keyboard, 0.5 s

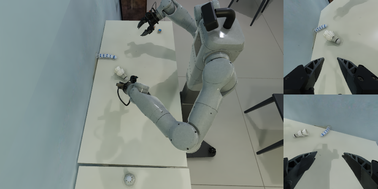R -8 850 1028, -77 59 -26, -33 -2 94, 79. L -115 894 572, -40 68 62, 86 52 -1, 39. Camera 982, 0 87 50, 100 0 0

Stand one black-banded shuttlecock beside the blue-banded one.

L> d3 f15 w60 i15 q7 l5
